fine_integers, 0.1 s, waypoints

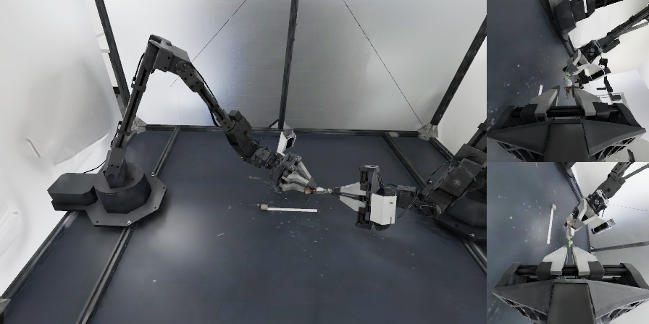R -2 -109 83, 49 81 -31, 52 1 85, 4. L 8 -41 81, -46 -85 -23, -41 -3 91, 28. Camera -492 120 552, 79 3 -61, 4 -100 0
-218,-10871,8344,11955,21946,18164,435,764,-4134,8068,16474,-7454,-1023,2764

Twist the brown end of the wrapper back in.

-152,-10865,8395,12039,21954,18197,0,857,-3009,8452,16422,-7632,-855,2715
